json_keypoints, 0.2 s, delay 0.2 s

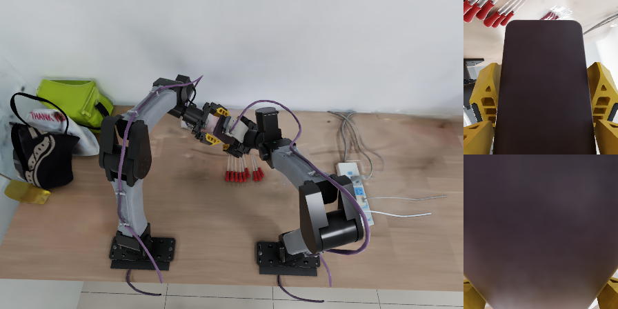R 360 -33 131, 47 68 -56, 88 -36 31, 75. L 356 -6 167, -21 -90 -39, 89 -34 31, 72. Camera -82 -38 842, 46 0 -89, 4 -100 2
{"right": {"points": [303.4, -115.0, 198.0, 318.6, -16.4, 116.1, 402.2, -50.2, 145.9]}, "left": {"points": [381.7, 101.1, 213.5, 397.1, -22.1, 180.8, 315.5, 9.3, 152.7]}}

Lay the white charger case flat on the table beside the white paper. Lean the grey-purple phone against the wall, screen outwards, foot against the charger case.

{"right": {"points": [303.1, -114.8, 197.7, 327.2, -19.9, 119.3, 391.9, -45.8, 142.0]}, "left": {"points": [381.9, 101.2, 213.6, 391.2, -19.8, 179.0, 322.1, 6.8, 155.0]}}
